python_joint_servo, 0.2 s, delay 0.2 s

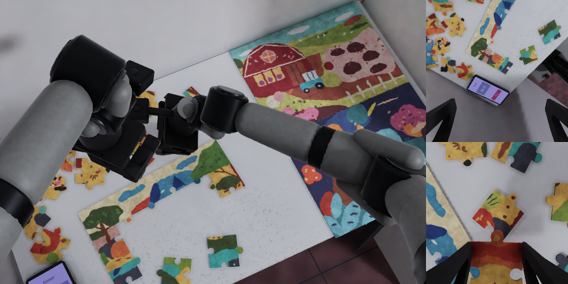R joints -42 11 -53 -77 8 47 -41, 521 63 57, 13 45 -88, 96 -29 0, 49. L joints -99 42 -78 -93 84 82 -19, 395 147 315, -2 -3 -100, -69 -73 3, 89. Camera 46 102 1095, 39 -12 -91, -28 -96 0
right.servo_j([-0.737, 0.191, -0.917, -1.338, 0.142, 0.829, -0.716])
right.gripper.move(0.049)
left.servo_j([-1.729, 0.738, -1.365, -1.621, 1.465, 1.431, -0.338])
left.gripper.move(0.089)

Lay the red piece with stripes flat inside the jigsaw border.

right.servo_j([-0.654, 0.244, -0.970, -1.593, 0.240, 1.007, -0.524])
right.gripper.move(0.044)
